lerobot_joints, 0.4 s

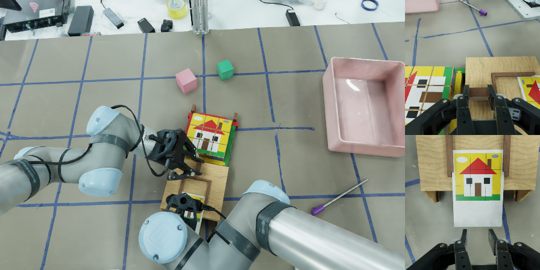R joints 140 -81 124 -134 -90 63, 194 62 70, 0 1 -100, -23 -97 -1, 39. L joints -95 -105 -127 -46 46 102, 395 17 86, -16 -68 -71, -97 23 -1, 33. Camera 177 -20 801, 41 3 -91, -2 -100 -4
{"right_j1.pos": 139.5, "right_j2.pos": -80.6, "right_j3.pos": 123.9, "right_j4.pos": -134.0, "right_j5.pos": -90.3, "right_j6.pos": 62.6, "right_grip.pos": 45, "left_j1.pos": -95.4, "left_j2.pos": -104.9, "left_j3.pos": -126.6, "left_j4.pos": -46.0, "left_j5.pos": 46.1, "left_j6.pos": 101.6, "left_grip.pos": 38}

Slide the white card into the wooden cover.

{"right_j1.pos": 138.9, "right_j2.pos": -80.5, "right_j3.pos": 123.6, "right_j4.pos": -133.8, "right_j5.pos": -90.2, "right_j6.pos": 62.0, "right_grip.pos": 45, "left_j1.pos": -95.4, "left_j2.pos": -104.9, "left_j3.pos": -126.6, "left_j4.pos": -46.0, "left_j5.pos": 46.1, "left_j6.pos": 101.6, "left_grip.pos": 0}
